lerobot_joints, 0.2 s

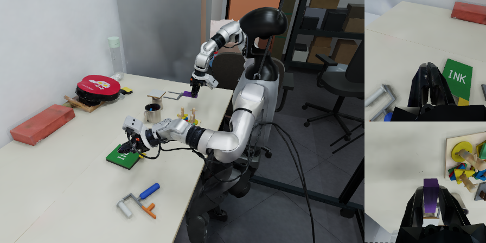R joints -119 -67 121 -18 -12 -28 46, 262 -130 115, 18 0 -98, 0 100 0, 20. L joints -12 78 -6 -7 -91 25 35, 359 340 131, 84 29 -45, 33 -95 -1, 2. Camera -16 792 627, 28 -77 -57, -94 -35 0
{"right_j1.pos": -118.5, "right_j2.pos": -67.3, "right_j3.pos": 120.8, "right_j4.pos": -18.2, "right_j5.pos": -12.0, "right_j6.pos": -28.2, "right_j7.pos": 45.7, "right_grip.pos": 24, "left_j1.pos": -11.6, "left_j2.pos": 78.1, "left_j3.pos": -6.1, "left_j4.pos": -6.9, "left_j5.pos": -91.0, "left_j6.pos": 25.3, "left_j7.pos": 34.9, "left_grip.pos": 2}

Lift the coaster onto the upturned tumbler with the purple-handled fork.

{"right_j1.pos": -111.0, "right_j2.pos": -71.1, "right_j3.pos": 123.5, "right_j4.pos": -31.5, "right_j5.pos": -25.9, "right_j6.pos": -11.5, "right_j7.pos": 43.6, "right_grip.pos": 0, "left_j1.pos": -11.6, "left_j2.pos": 78.1, "left_j3.pos": -6.1, "left_j4.pos": -6.9, "left_j5.pos": -91.0, "left_j6.pos": 25.3, "left_j7.pos": 34.9, "left_grip.pos": 2}
